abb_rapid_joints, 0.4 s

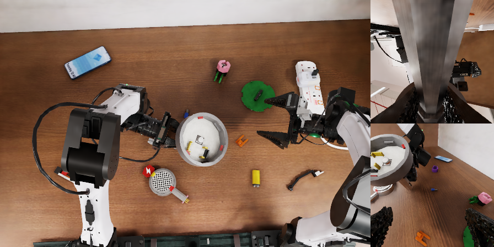R joints -21 97 59 -54 -75 -92, 318 -193 176, 33 91 -25, 94 -34 0, 89. L joints -14 128 80 -79 77 -49, 278 15 118, -36 -92 -17, 93 -37 6, 30. Camera 33 24 906, 35 0 -94, -4 -100 -1
T_ROB_R: MoveAbsJ [-20.8,96.9,58.9,-54.5,-75.4,-92.3], vmax, fine, tool0;
T_ROB_R: g_MoveTo 89.2;
T_ROB_L: MoveAbsJ [-13.8,128.0,80.2,-78.9,77.4,-49.1], vmax, fine, tool0;
T_ROB_L: g_MoveTo 30.0;

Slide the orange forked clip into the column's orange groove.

T_ROB_R: g_MoveTo 88.3;
T_ROB_L: MoveAbsJ [-13.8,130.4,78.9,-78.8,77.5,-49.0], vmax, fine, tool0;
T_ROB_L: g_MoveTo 15.6;
